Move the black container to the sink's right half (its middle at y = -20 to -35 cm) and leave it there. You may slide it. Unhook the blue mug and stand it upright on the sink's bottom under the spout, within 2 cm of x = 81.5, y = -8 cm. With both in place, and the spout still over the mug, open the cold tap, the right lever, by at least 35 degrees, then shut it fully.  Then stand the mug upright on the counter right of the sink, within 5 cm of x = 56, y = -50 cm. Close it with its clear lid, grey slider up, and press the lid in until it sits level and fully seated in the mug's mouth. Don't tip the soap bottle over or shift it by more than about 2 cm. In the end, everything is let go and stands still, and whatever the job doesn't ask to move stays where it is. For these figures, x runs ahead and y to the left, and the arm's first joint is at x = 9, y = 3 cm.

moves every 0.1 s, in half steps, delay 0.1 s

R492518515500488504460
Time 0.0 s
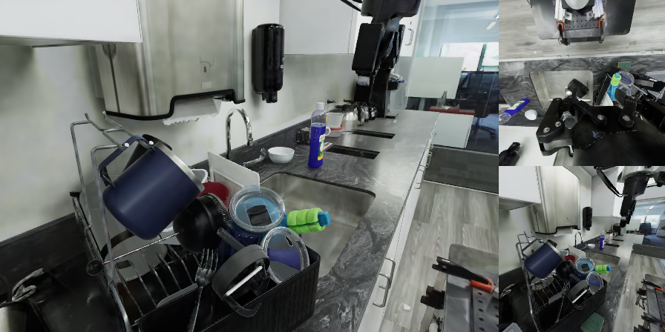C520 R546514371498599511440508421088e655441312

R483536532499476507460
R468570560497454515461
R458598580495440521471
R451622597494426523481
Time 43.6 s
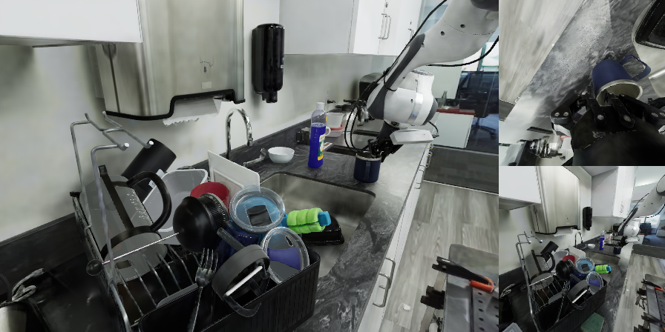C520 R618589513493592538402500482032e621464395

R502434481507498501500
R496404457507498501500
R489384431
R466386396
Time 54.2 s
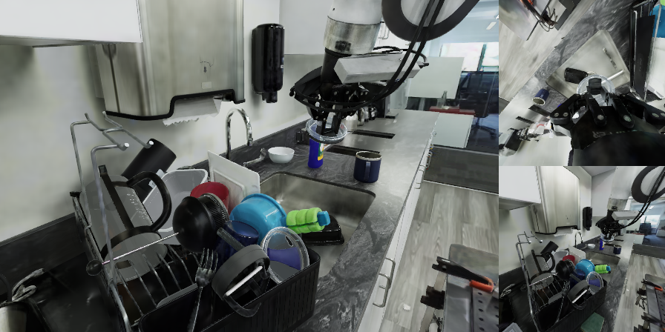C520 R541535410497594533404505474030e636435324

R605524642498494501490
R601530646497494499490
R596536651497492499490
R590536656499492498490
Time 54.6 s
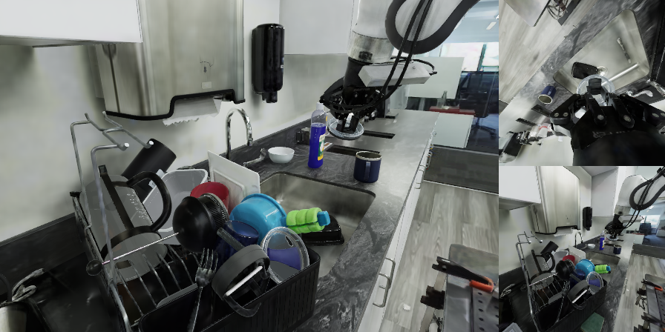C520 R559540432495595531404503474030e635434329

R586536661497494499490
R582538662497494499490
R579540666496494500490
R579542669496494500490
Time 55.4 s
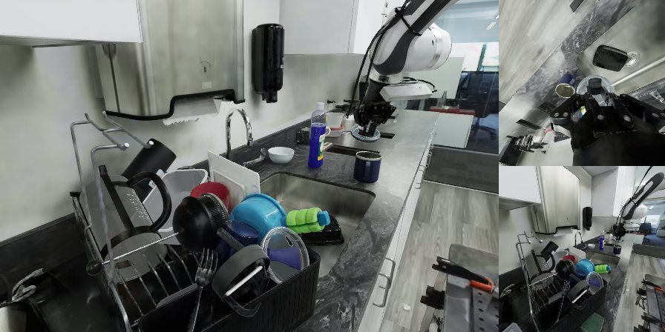C520 R590555478495596528404503472030e620439359

R563542656496494502490
R550540636496494502490
R534550609495494503490
R523556592494494505490
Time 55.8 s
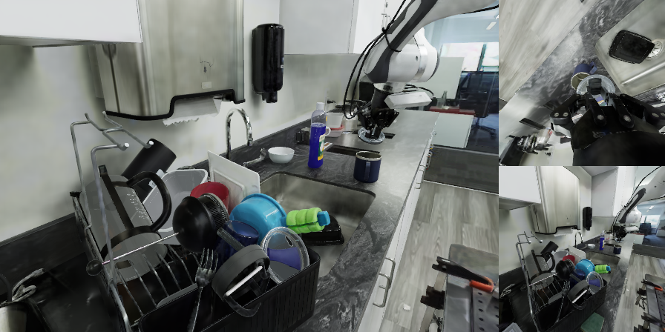C520 R604563499497596528404505473030e615448376

R514564570494494505490
R508568554495494507490
R496544536497494506490
R485518523499494507490
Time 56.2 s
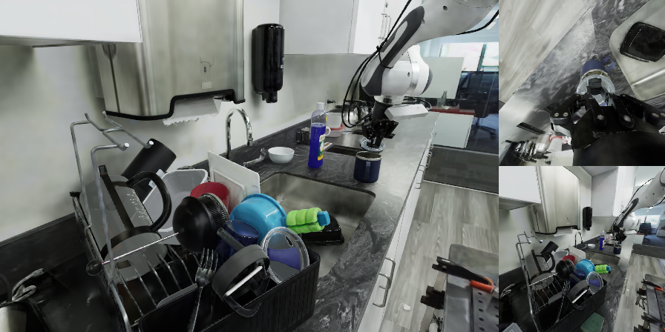C520 R611574508497596526404505472030e614457387

R480494517499494507490
R475480513502496508490
R478478509502496508490
R478480505500496509490
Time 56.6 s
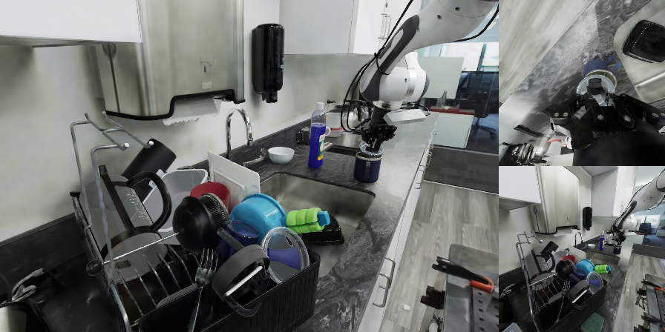C520 R611577510497597526404505471030e614460390

R485484501499496507490
R492488497
R496492493
R497494490
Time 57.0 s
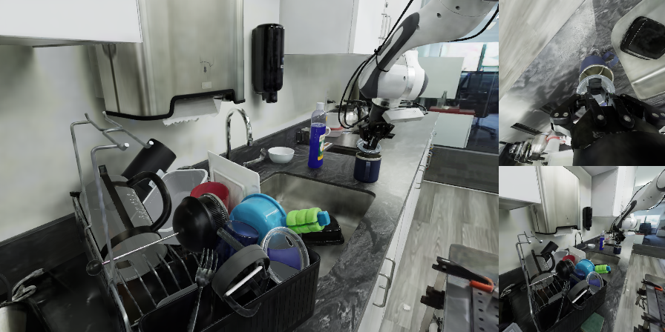C520 R609575512494596527405503470030e615460390

R498496492
R498498492
R500500496
R500502496
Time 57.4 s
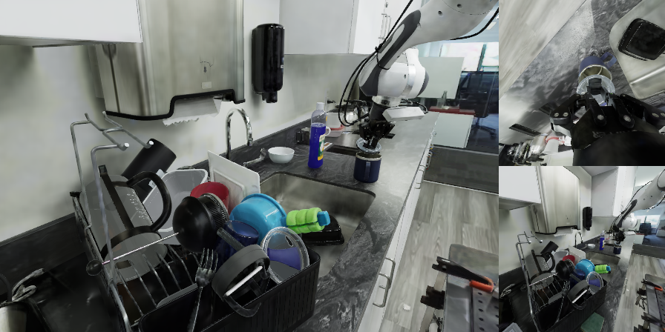C520 R608575511493596526405502470030e615459390

R501502497
R501502497
R501502497
R501502497
R501502497
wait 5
R502510499
R501520497
R503522492
R503522492
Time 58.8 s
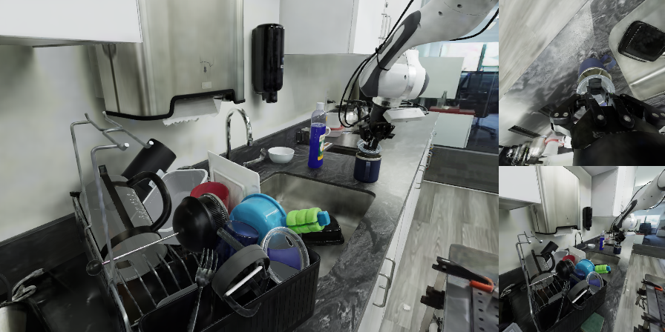C520 R608576510493597525405501470030e615459390

R503520494502500499490
R505516493501500497490
R505516497496500497490
R504518500494500497490
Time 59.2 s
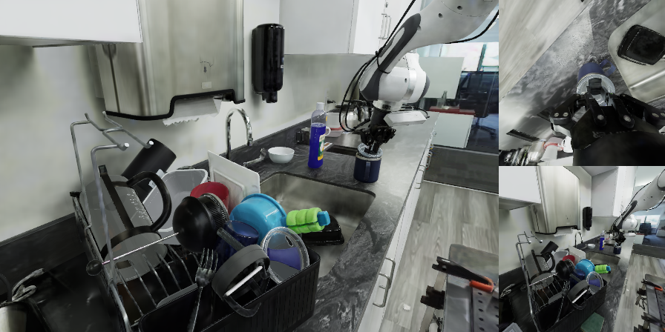C520 R609579507494597523405501470030e615459390

R504520503488500495490
R503526501483500493490
R505528506480500492490
R507528514478502489490
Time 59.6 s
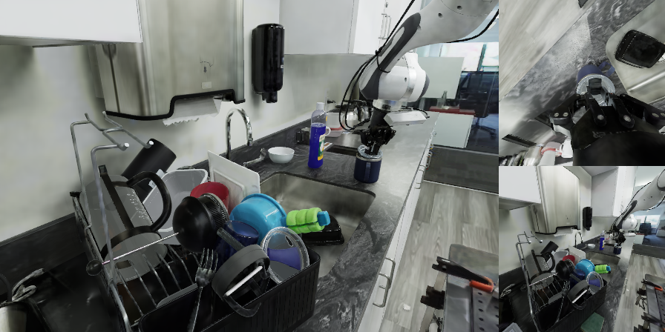C520 R608580505493598518405499469030e615459390

R509528518478502489490
R508528520477502487490
R509528522477502487490
R509526522477502487490
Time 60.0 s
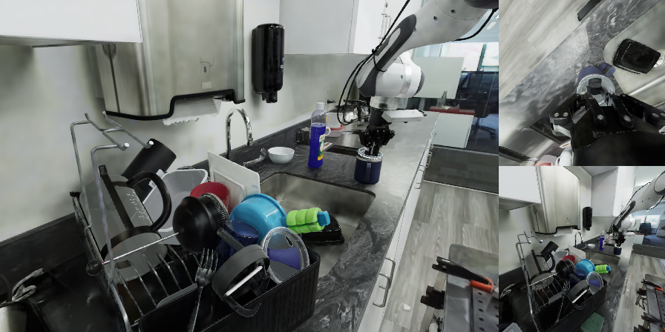C520 R608581504495600507405498468030e614463393

R511530521480502488490
R511536521486504489490
R512540519490504489490
R513544516493504490490
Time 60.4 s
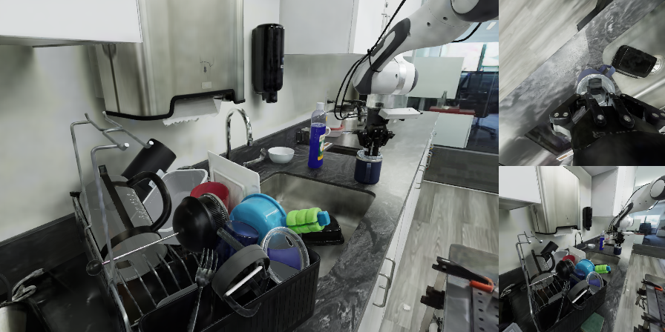C520 R608582504497600498405497468030e614467396

R512536514495502491490
R509534513498502492490
R509534513498502492490
R509534513498502492490
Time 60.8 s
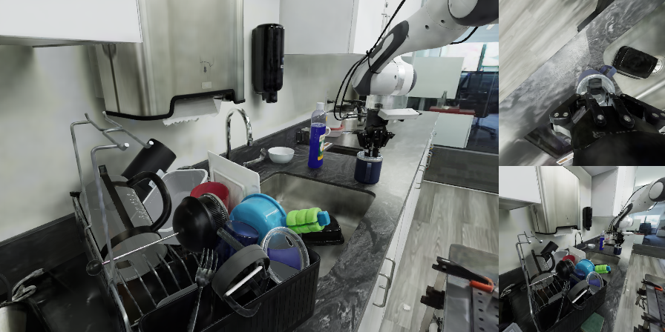C520 R608583505498600497405497468030e614468397

R509534513498502492490
R509534513498502492490
R509534513498502492490
R509534513498502492490
R509536513498502492514
R509538513498502492509
R509544513498502492509
R510548515498502492500
